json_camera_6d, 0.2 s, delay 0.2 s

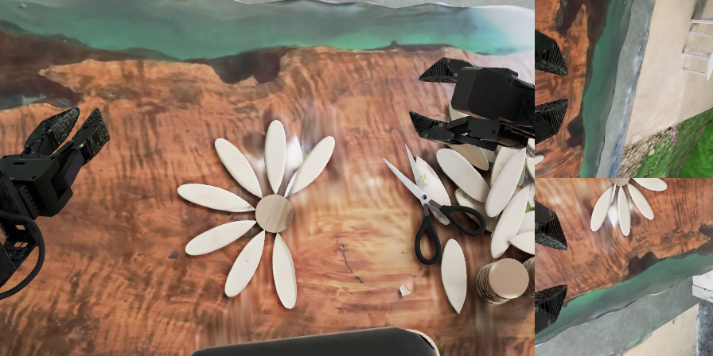R 200 -106 1071, -54 -19 82, 28 -96 -4, 43. L -233 -80 1061, 32 -63 70, 92 3 -39, 30. Camera 1187, 0 -16 -99
{"right": {"position": [0.200, -0.106, 1.071], "rotation": [-0.792, -0.201, -0.576, 0.276, -0.960, -0.045], "gripper": 0.043}, "left": {"position": [-0.233, -0.080, 1.061], "rotation": [-0.227, -0.772, -0.593, 0.920, 0.030, -0.391], "gripper": 0.030}}

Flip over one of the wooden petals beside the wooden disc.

{"right": {"position": [0.147, -0.079, 1.094], "rotation": [-0.859, 0.128, -0.495, -0.131, -0.991, -0.029], "gripper": 0.042}, "left": {"position": [-0.180, -0.054, 1.063], "rotation": [-0.378, -0.785, -0.491, 0.834, -0.058, -0.549], "gripper": 0.029}}
